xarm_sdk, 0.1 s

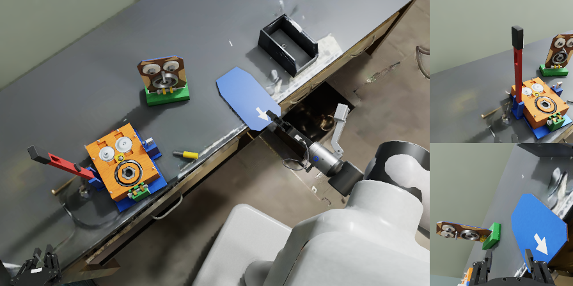R 233 -386 78, 93 -30 -19, -28 -30 -91, 49. L 506 192 231, 56 -66 -50, -76 -65 0, 18. Camera 193 22 965, 16 -28 -95, -87 -49 0
right.set_servo_cartesian([232.6, -386.2, 77.6, -101.9, -21.2, -103.5])
right.set_gripper_position(593)
left.set_servo_cartesian([505.8, 191.9, 230.8, -179.7, -60.0, -49.9])
left.set_gripper_position(216)

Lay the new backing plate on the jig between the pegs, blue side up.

right.set_servo_cartesian([209.8, -383.3, 42.6, -96.0, -10.4, -110.3])
right.set_gripper_position(595)
left.set_servo_cartesian([505.7, 191.9, 230.7, -179.7, -60.0, -49.9])
left.set_gripper_position(214)
